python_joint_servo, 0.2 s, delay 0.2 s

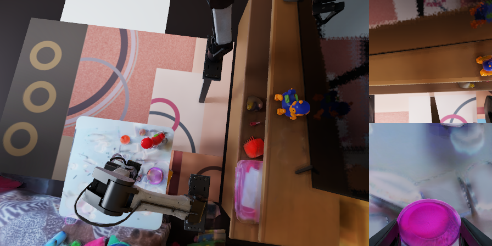R joints 169 148 58 6 0 1, -326 -245 63, -11 2 -99, 21 98 0, 53. L joints 12 77 97 -84 7 11, 274 347 592, 46 -3 -89, -1 -100 3, 98. Camera -74 -136 1091, -2 16 -99, 99 13 0
right.servo_j([2.947, 2.582, 1.018, 0.107, 0.004, 0.012])
right.gripper.move(0.053)
left.servo_j([0.214, 1.343, 1.697, -1.463, 0.125, 0.186])
left.gripper.move(0.098)

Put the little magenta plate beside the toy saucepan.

right.servo_j([2.974, 2.691, 1.363, -0.134, -0.009, -0.065])
right.gripper.move(0.048)
